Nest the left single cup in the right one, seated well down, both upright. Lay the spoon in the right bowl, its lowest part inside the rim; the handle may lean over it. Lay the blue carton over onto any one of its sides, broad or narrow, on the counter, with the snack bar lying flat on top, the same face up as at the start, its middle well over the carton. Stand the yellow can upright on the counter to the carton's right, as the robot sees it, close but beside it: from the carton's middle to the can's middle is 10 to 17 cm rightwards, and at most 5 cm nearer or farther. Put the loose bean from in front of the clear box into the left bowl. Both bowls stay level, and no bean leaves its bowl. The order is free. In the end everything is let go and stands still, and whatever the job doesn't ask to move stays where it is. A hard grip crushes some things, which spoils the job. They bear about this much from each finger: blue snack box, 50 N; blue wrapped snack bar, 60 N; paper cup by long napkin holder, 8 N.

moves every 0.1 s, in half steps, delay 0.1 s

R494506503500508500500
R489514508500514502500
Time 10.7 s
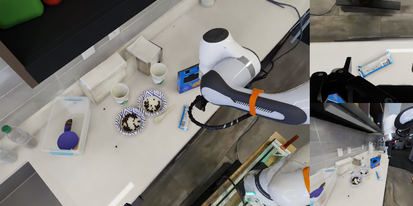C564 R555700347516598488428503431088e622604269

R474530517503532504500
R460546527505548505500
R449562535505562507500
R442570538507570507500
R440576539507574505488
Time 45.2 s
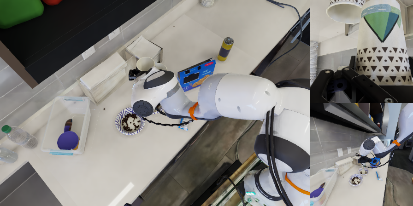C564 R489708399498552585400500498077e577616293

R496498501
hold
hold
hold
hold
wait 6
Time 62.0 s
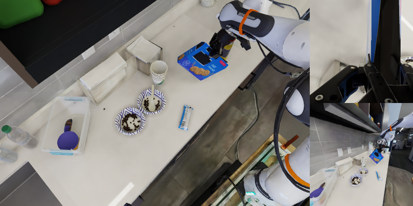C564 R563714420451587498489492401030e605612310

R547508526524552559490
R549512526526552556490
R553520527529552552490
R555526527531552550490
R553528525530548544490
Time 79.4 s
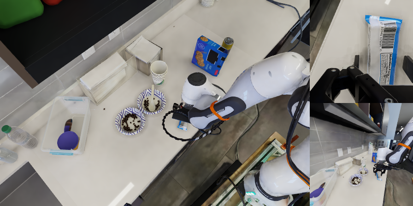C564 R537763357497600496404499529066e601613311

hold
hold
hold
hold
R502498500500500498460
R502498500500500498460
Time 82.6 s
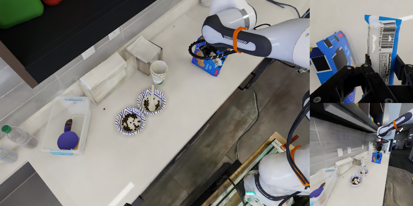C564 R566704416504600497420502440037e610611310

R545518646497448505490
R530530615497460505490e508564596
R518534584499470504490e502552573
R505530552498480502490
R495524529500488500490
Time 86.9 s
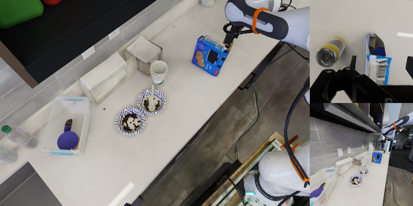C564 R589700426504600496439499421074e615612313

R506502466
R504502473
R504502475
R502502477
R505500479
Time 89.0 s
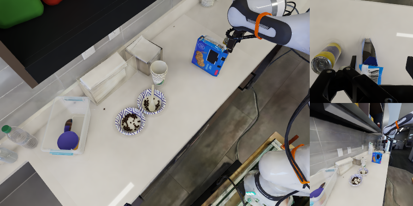C564 R590700421503600496438499421074e615609308

R499498504
hold
hold
hold
hold
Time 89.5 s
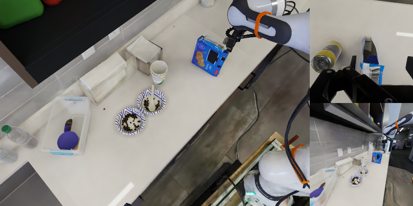C564 R590700422503600497438499421074e615610308

hold
hold
hold
hold
hold
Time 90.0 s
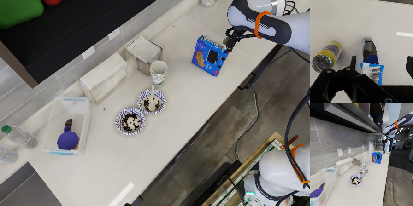C564 R590700422503600497438499421074e615610308

hold
hold
hold
hold
hold
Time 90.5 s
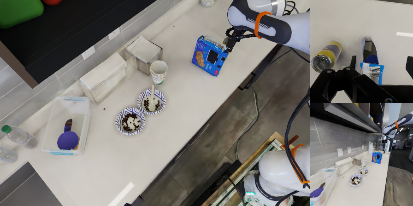C564 R590700422503600497438499421074e615610308

done
